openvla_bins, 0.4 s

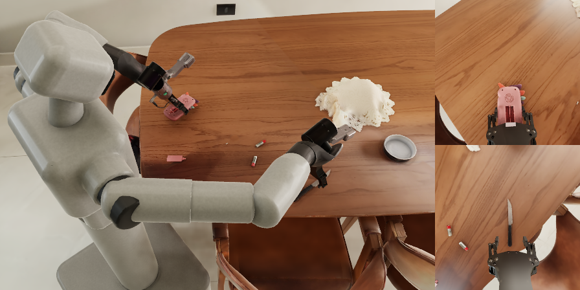R 306 100 1258, 14 49 86, 60 65 -47, 69. L -149 -145 1497, 26 29 92, 77 52 -38, 67. Camera 1162, 0 -59 -81

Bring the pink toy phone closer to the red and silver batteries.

128 128 128 128 128 128 254 138 139 119 128 163 176 203
